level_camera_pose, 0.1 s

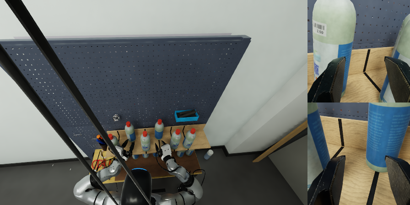R 43 745 353, -40 11 91, 92 0 40, 42. L -139 706 343, 39 -8 92, 90 -17 -39, 41. Camera 1145, 1 72 70, 100 -1 0
R511686338460511591592500540042 L465677336539492592590483461041

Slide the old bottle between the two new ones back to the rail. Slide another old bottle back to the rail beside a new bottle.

R503693332436513576577500564040 L465678327560485578577485438040
